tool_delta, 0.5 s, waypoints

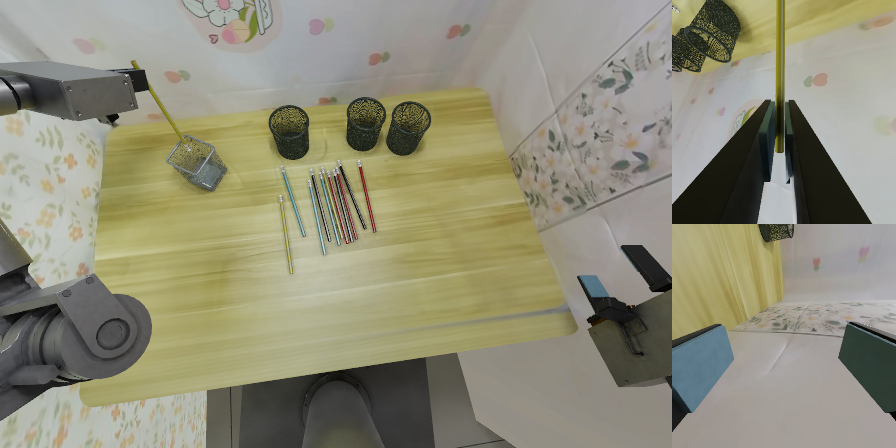R 440 441 70, -1 35 94, 1 -94 35, 82. L -309 389 361, 36 61 71, -93 19 31, 7. Camera 640, 3 95 30, 100 -3 0

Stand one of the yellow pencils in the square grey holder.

R501497499 L528500513500500500493
